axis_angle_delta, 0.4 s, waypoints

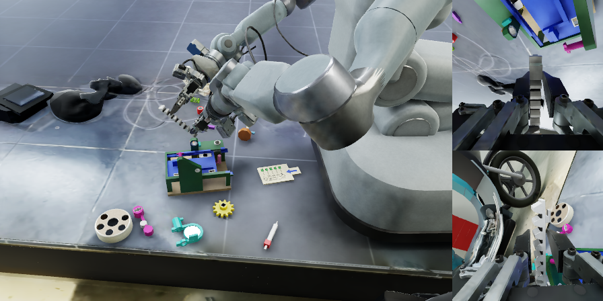R 514 -20 262, 54 77 -33, 36 -57 -74, 21. L 451 14 221, 45 -43 -78, 47 86 -20, 14. Camera 368 863 873, -1 -76 -65, -100 2 0

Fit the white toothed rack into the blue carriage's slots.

right position: -2.3 -3.4 1.4; rotation: -0.87 0.02 0.48 0.1; gripper: 2.0
left position: 0.0 0.0 0.0; gripper: 0.0
